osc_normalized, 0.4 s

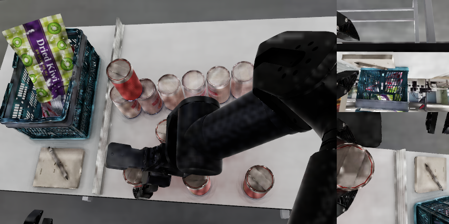R 293 8 72, 2 53 -85, 100 -5 0, 64. L 183 289 32, 95 -4 -31, 31 -2 95, 54. Camera 145 -206 866, 38 16 -91, 3 -99 -16

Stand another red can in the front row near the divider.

[0.002, 0.000, -0.001, 0.000, 0.000, 0.000, -0.61, 0.000, 0.000, 0.000, 0.000, 0.000, 0.000, -0.10]
